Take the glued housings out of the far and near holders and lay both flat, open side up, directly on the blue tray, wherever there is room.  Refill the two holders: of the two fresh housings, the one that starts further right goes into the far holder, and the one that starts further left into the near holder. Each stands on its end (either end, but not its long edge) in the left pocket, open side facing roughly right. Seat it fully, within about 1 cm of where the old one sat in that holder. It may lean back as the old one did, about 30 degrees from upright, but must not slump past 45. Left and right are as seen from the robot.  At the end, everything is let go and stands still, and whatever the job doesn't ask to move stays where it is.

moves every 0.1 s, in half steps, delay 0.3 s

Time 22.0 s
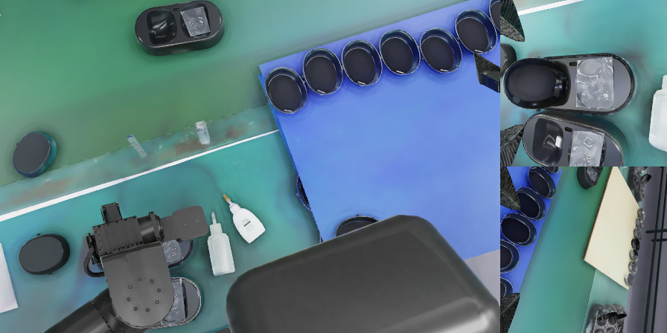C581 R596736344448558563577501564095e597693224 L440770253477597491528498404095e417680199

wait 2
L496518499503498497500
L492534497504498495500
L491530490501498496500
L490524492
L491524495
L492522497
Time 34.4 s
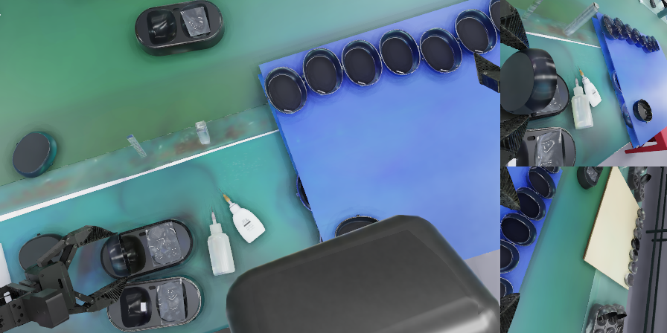C581 R596736344448558563577501564095e597693224 L445768255571559539524531408078e418675178

hold
L501518498501500496490
L499530497502502494490
L497528501
L495520509
L499518504
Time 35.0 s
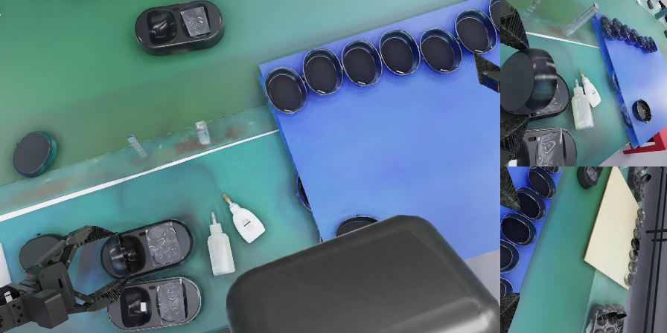C581 R596736344448558563577501564095e597693224 L446771254573557538524531408078e419678181

L499518504
L499514504
L498512506
L499512504
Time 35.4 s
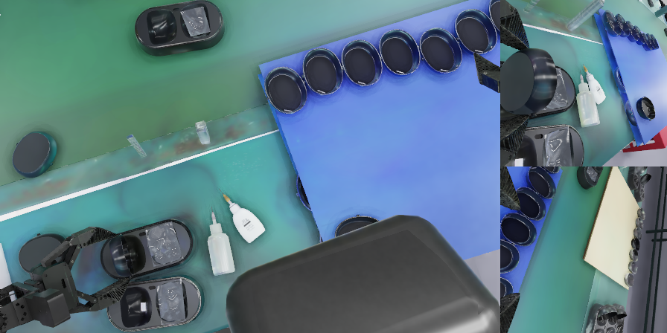C581 R596736344448558563577501564095e597693224 L445775255573557538524531408078e421682188

L499512504
L499512504
L499506504500500500518
L499502504500500500518
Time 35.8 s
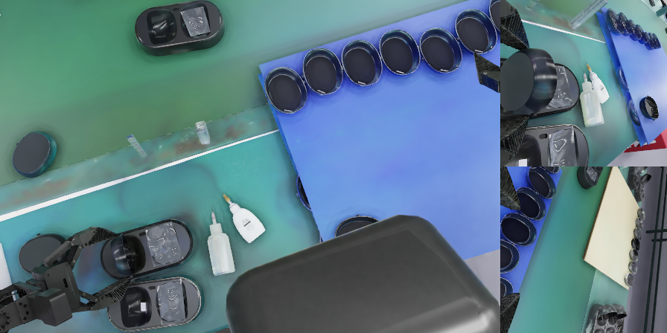C581 R596736344448558563577501564095e597693224 L445778255573557538524531408078e422683191

L500500500500500500516
L500500500500500500509
hold
hold
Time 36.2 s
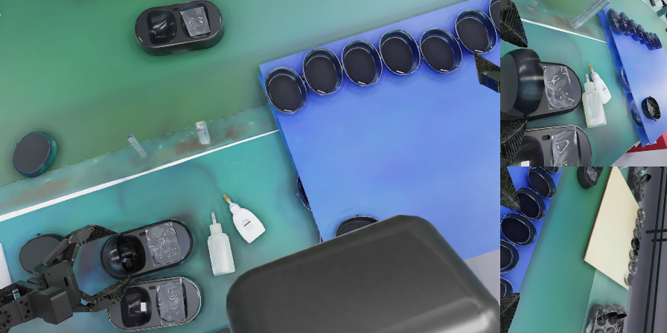C581 R596736344448558563577501564095e597693224 L445778255573557538524531408092e422684194

hold
hold
hold
hold
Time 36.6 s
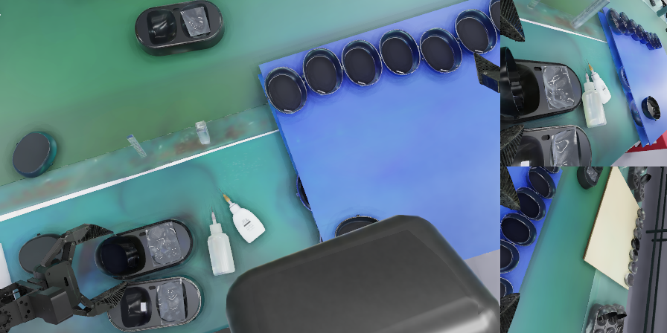C581 R596736344448558563577501564095e597693224 L445778255573557538524531408095e422682190

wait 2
L496500499493498508500
L494500498485496518500
L502494488480496525500
L505496485477496528500
L503496486477496528500
L501496492477494528500
L500498494479494529500
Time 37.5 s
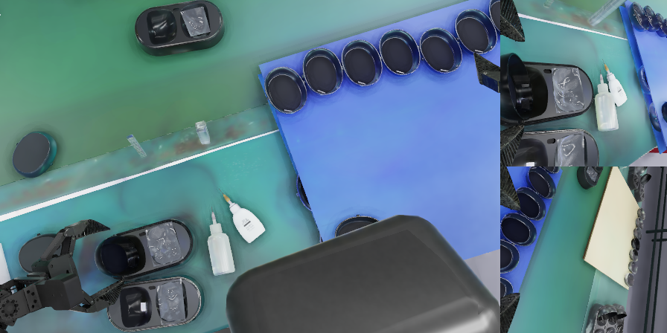C581 R596736344448558563577501564095e597693224 L442780255559574532524522405095e420677177

L501498496479494529500
L499502497479492529500
L502502501481492529500
L504504501483494528500
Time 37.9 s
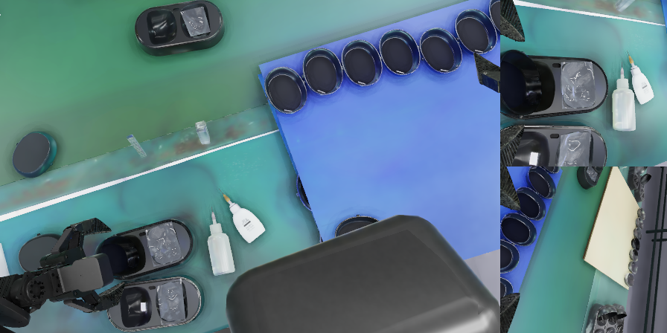C581 R596736344448558563577501564095e597693224 L440780253539590520526510404095e420673170

L506504506484494526500
L506504506489494517500
L511500510499498504460
L503498503500500500460
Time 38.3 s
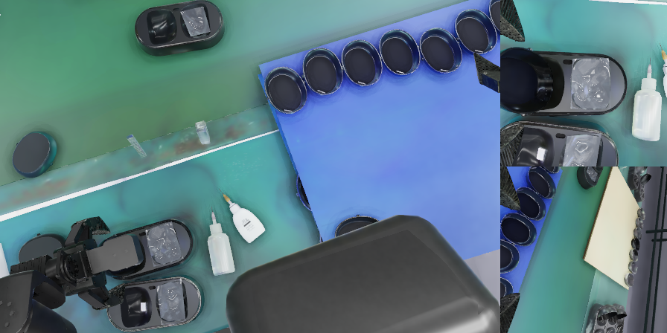C581 R596736344448558563577501564095e597693224 L438782252517598508530502405095e423676171

L499500502500500500460
L497500501500500500460
L497500501500500500460
L497500501500500500460
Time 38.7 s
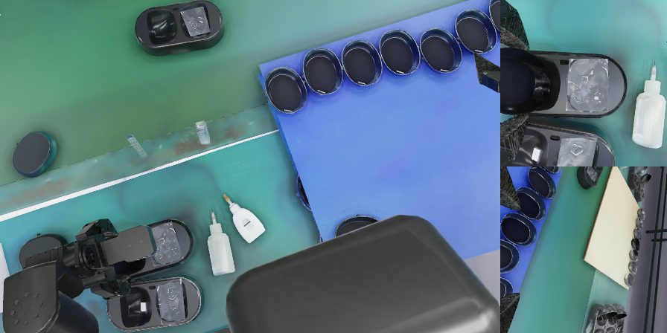C581 R596736344448558563577501564095e597693224 L440782253516598507531502405075e425679172

L497500501500500500460
hold
hold
hold
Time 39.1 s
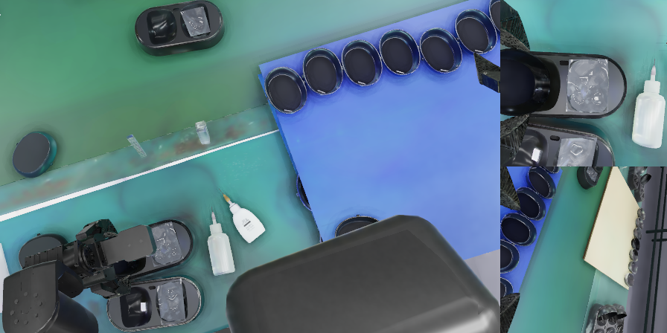C581 R596736344448558563577501564095e597693224 L440782253516598507531502405075e425678172

hold
L497478501
L497458501
L513446505503500499490
L530446505504500495490
L552462515506500489490
L565480521505498485490
L575492523506496483490
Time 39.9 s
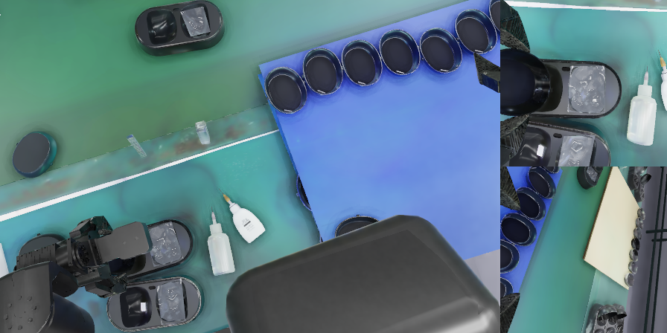C581 R596736344448558563577501564095e597693224 L441773254517598509532503405075e424677171

L573494527509496482490
L575498527509498482490
L573500527508498484490
L573502527508498484490
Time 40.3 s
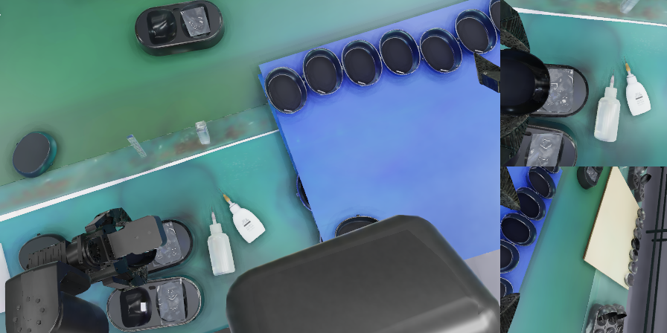C581 R596736344448558563577501564095e597693224 L453770259526595514535504406075e428680170

L573502527506498483490
L571502526506496483490
L573500527508496484490
L574502525508498484490
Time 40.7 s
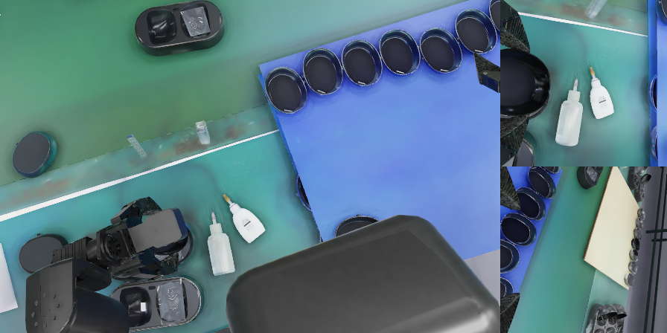C581 R596736344448558563577501564095e597693224 L467770265536591520537505407075e434684171

L574502525507498481490
L571502526506498483490
L571502526506498483490
L573500527507498481490
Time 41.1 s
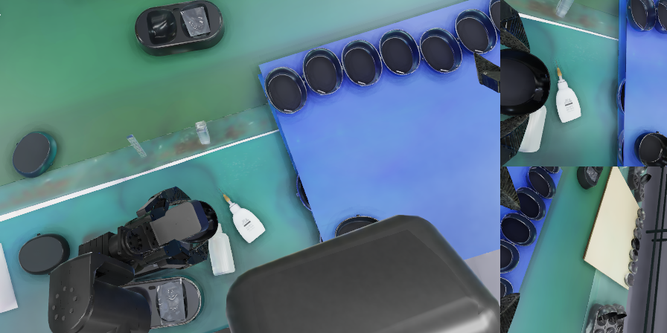C581 R596736344448558563577501564095e597693224 L480771270546585526540506409075e441688173

L571502526506498483490
L571502526506498483490
L573500527506498483490
L571500526506498483490
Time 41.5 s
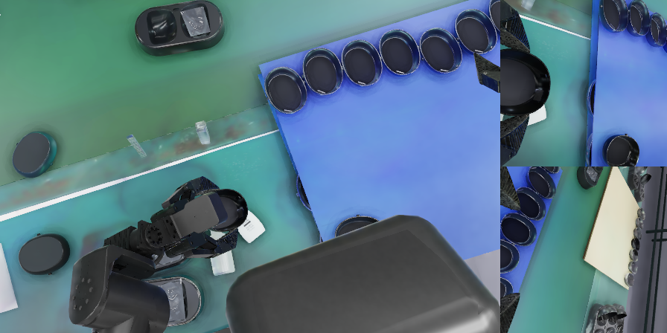C581 R596736344448558563577501564095e597693224 L493772276554578530543506410075e447691176

L573500527506498483490e515510523
L571502526506498483490e510510525
L570500523508500484490
L572500524506498483490
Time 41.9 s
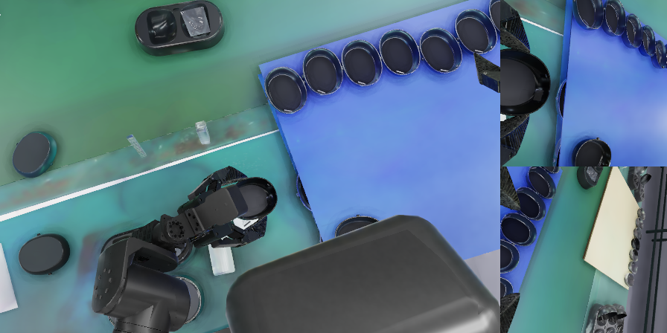C581 R596736344448558563577501564095e597693224 L507772282562570535546504411075e453694180

L572502524506498483490
L573502527506498483490e512510538
L571504526506498483490e506508543
L570504525506502483490
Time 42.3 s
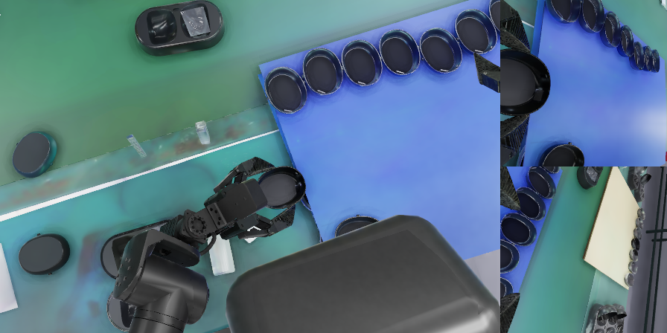C581 R596736344448558563577501564095e597693224 L520772287569560540547504412075e456696185

L570506523506500483490
L543504516503500491490
L539506510501500492490e496502535
L539506514503500491490e494502545
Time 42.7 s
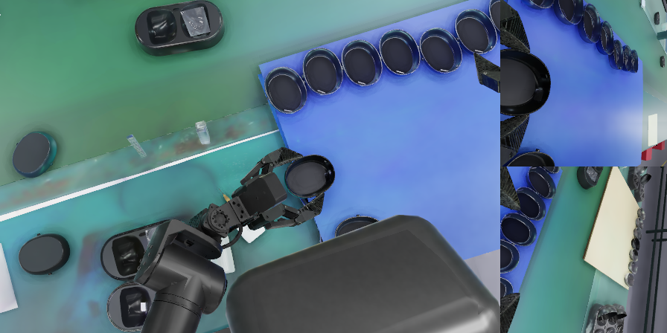C581 R596736344448558563577501564095e597693224 L533774293575550544549502413075e459698193

L543512511505504493490
L530506506502502494490
L518510504
L510516502e492498529
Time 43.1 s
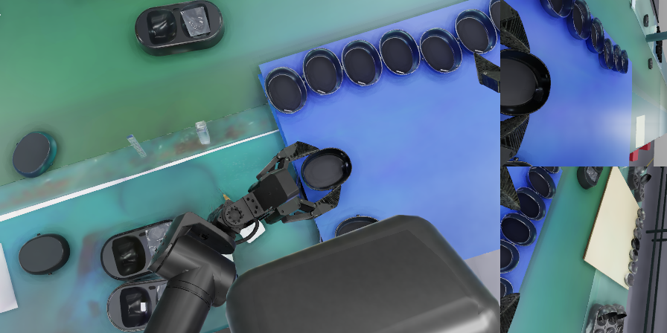C581 R596736344448558563577501564095e597693224 L540776295578545544549501413075e461698200

L511516500e488498532
L510514497503502499490
L509512499
L507514498
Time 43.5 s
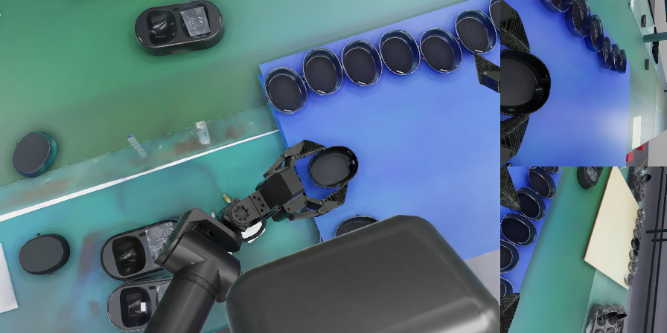C581 R596736344448558563577501564095e597693224 L542778296578544545550500413075e462698205

L508510501e496498524
L509508499e495496526
L508506496
L506504496500502500521
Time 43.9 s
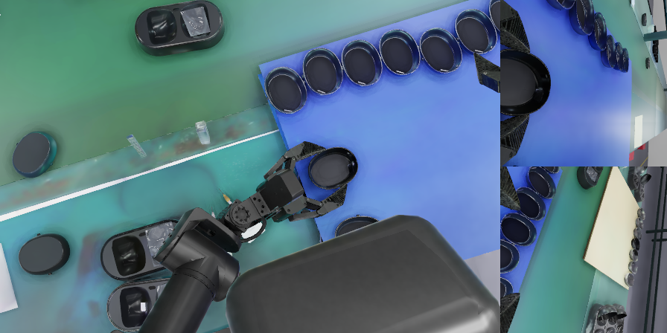C581 R596736344448558563577501564095e597693224 L543781297578542546551500414075e462698209

L506504496498502499521
L504502495498502499519
L507498498500500500511
L507498498
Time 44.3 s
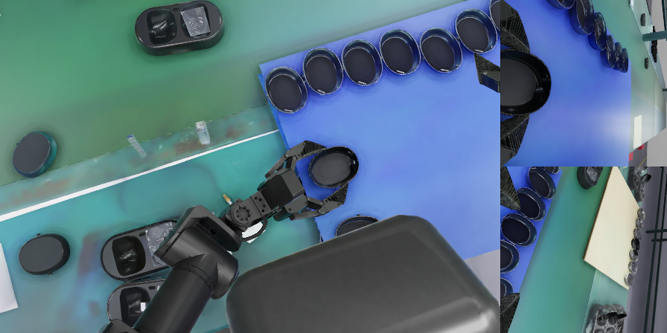C581 R596736344448558563577501564095e597693224 L543782296578542545550500413084e461698211

L506498496
L503498497
hold
hold
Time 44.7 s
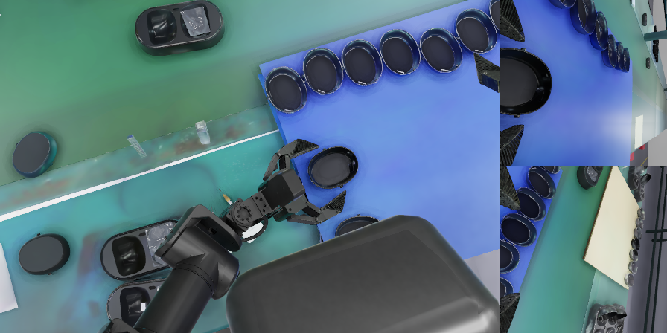C581 R596736344448558563577501564095e597693224 L543782296578542545550500413095e461698211

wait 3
L495480496
L489460494
L476448489499500502500
L464448487495500507500
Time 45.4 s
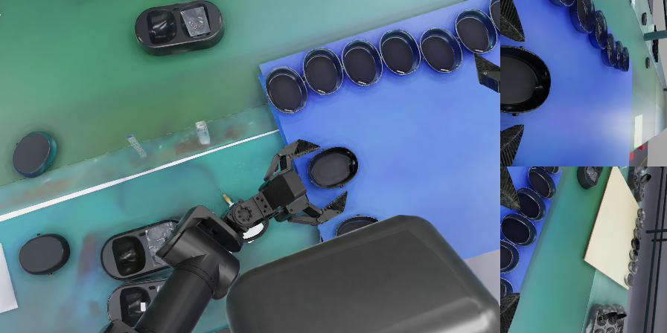C581 R596736344448558563577501564095e597693224 L543781296578543545550500413095e459698209

L448462485493500514500e433486463
L440470485491500518500e436484472
L434482483490502522500
L438484484490502522500
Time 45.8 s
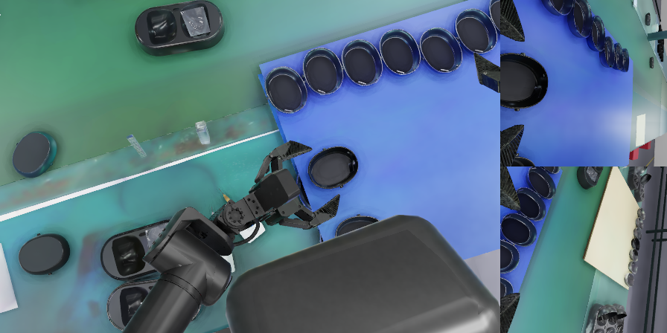C581 R596736344448558563577501564095e597693224 L536773293576549543550499413095e449696201

L433490486489500524500
L433492484487500523500
L433494486488500521500
L433492491490500522500
